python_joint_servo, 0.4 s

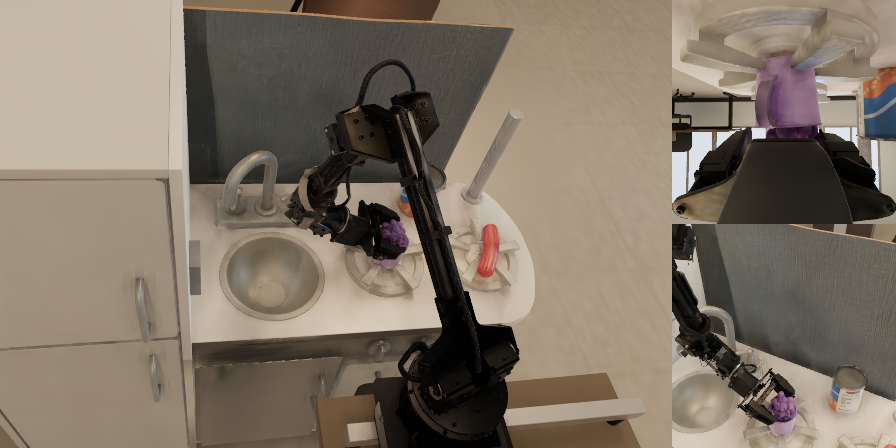R joints 21 53 14 -60 76 -21, 299 -30 77, -2 -91 -40, 100 -3 1, 51. Camera -200 249 763, 59 -22 -78, -13 -98 17
arm.servo_j([0.366, 0.929, 0.242, -1.046, 1.325, -0.364])
arm.gripper.move(0.051)

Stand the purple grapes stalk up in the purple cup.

arm.servo_j([0.476, 0.835, 0.205, -0.927, 1.443, -0.453])
